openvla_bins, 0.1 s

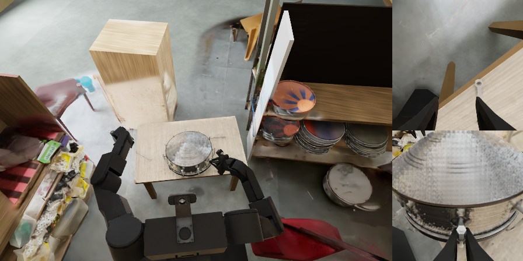R 87 174 1297, -75 -11 65, 56 -62 55, 9. L -415 114 1402, 1 57 82, 62 -65 44, 44. Camera 1281, -2 -57 -82

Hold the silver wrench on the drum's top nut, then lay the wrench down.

120 124 123 121 132 132 0 128 128 128 128 128 128 113
